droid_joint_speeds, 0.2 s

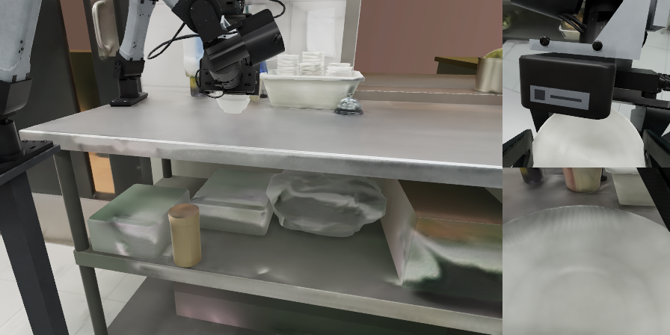R joints 8 114 71 -23 -68 -63, 379 -104 466, 3 94 -35, 100 -4 -2, 71. L joints -38 120 100 -23 35 30, 380 -109 532, 12 -82 -56, -99 -13 -2, 73. Camera 422 -825 557, 0 93 -37, 100 0 0

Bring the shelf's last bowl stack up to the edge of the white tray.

[0.01, 0.01, 0.03, -0.06, 0.04, -0.04, 0.00, 0.00, -0.02, 0.00, 0.01, 0.01, 0.00, 0.67]
